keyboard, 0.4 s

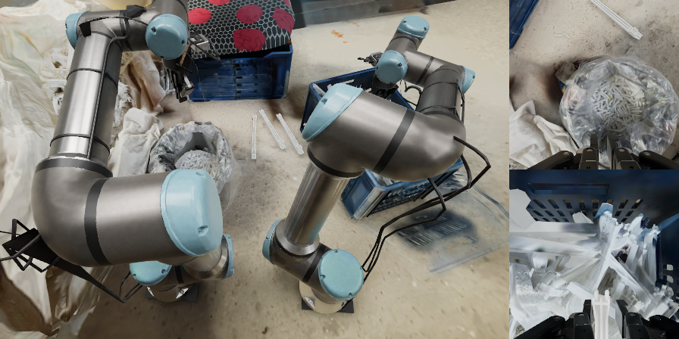R 425 749 729, -1 100 3, 95 0 32, 30. L -218 599 621, -13 99 -5, 59 4 -80, 14. Camera 953, 0 85 52, 100 0 0

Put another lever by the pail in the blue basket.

R> a19 r38 w1 e4 x1
